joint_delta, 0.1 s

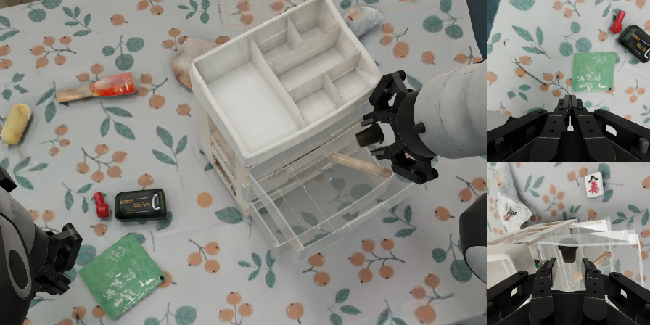R joints -134 28 121 -167 -47 169 70, 408 -218 182, 38 17 -91, -92 -8 -40, 32. L joints 4 -17 -8 -163 -15 142 -61, 339 215 145, -7 -11 -99, 41 -91 7, 1. Camera 118 39 876, 39 -11 -91, -26 -97 0

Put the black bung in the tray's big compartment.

R523470481505508529498501 L500500500500500500500499
